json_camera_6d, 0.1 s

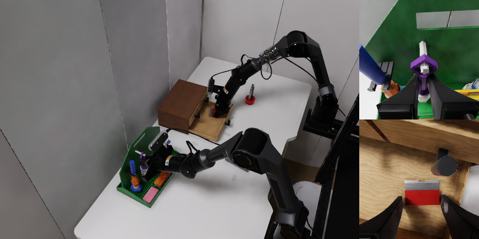R 170 -39 1467, -32 63 71, 15 -70 70, 58. L -128 151 1154, -74 3 67, 52 -61 60, 13. Camera 1046, 0 -70 -71
{"right": {"position": [0.170, -0.039, 1.467], "rotation": [-0.934, -0.333, -0.128, 0.155, -0.701, 0.696], "gripper": 0.058}, "left": {"position": [-0.128, 0.151, 1.154], "rotation": [-0.421, -0.795, -0.436, 0.518, -0.605, 0.604], "gripper": 0.013}}

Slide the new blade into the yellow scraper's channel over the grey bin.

{"right": {"position": [0.166, -0.040, 1.466], "rotation": [-0.927, -0.344, -0.146, 0.153, -0.705, 0.692], "gripper": 0.059}, "left": {"position": [-0.130, 0.151, 1.157], "rotation": [-0.416, -0.795, -0.441, 0.520, -0.606, 0.603], "gripper": 0.000}}
